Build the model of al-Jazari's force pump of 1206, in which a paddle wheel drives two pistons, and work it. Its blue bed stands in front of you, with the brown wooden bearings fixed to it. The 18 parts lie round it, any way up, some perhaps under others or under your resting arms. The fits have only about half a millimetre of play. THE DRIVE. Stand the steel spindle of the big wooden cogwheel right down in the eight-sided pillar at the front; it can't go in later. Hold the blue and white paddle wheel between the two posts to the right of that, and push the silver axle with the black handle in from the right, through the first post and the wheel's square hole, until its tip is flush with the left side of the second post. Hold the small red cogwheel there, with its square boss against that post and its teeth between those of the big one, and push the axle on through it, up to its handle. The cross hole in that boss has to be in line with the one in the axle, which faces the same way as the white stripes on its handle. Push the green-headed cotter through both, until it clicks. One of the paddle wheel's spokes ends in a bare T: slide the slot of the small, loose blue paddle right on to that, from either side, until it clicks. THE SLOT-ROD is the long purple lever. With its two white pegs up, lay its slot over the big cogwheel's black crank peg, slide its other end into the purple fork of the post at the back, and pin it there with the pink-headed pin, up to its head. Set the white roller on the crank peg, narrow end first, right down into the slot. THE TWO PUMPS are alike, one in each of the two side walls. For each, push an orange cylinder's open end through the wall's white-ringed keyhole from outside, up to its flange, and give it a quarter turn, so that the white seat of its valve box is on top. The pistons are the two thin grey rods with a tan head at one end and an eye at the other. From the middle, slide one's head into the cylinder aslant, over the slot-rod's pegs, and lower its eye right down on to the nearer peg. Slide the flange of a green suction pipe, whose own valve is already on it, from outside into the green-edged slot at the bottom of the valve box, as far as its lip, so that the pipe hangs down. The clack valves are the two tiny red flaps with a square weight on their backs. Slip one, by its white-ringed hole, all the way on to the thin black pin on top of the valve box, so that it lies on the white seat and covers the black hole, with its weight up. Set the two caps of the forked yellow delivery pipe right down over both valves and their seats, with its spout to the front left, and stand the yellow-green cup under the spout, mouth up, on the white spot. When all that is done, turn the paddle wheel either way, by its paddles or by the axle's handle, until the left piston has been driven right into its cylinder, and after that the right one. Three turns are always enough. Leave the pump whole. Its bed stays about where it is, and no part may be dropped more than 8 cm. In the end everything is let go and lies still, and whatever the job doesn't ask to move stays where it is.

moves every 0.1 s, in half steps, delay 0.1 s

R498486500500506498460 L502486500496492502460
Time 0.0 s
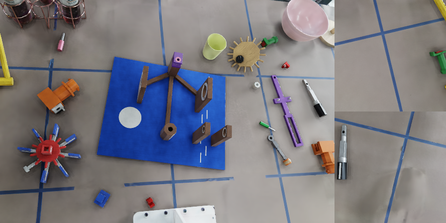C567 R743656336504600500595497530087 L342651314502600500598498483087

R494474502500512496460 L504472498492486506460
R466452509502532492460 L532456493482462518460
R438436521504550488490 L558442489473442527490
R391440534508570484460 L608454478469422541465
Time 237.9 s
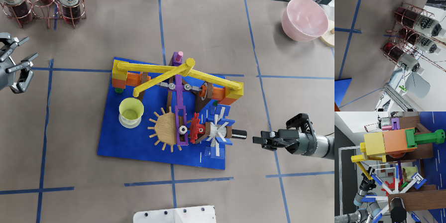C567 R609675302400499508498599490046 L447638339531549582459429558035

hold
hold
hold
hold
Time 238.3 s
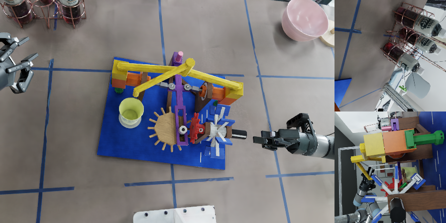C567 R610675302400500508499599490046 L447638339531549582459429558035

hold
hold
hold
hold
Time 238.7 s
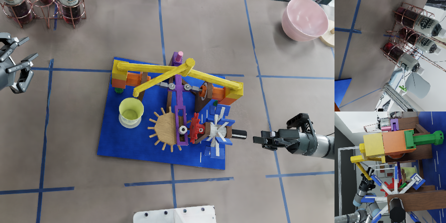C567 R610675302400500508499599490046 L447638339531549582459429558035

hold
hold
hold
hold
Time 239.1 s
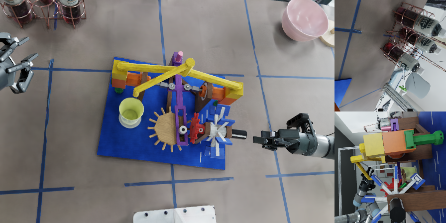C567 R610675302400500508499599490046 L447638339531549582459429558035

done
